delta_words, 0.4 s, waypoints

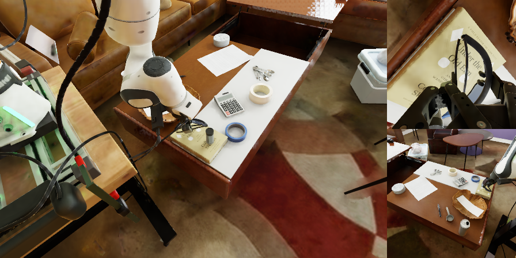R -72 612 500, 13 97 22, -13 -20 97, 51. Camera 699, -7 79 61, 100 9 0

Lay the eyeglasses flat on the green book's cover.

R right 9 down 20 away 13 tipaway 2 cw 1 close 39
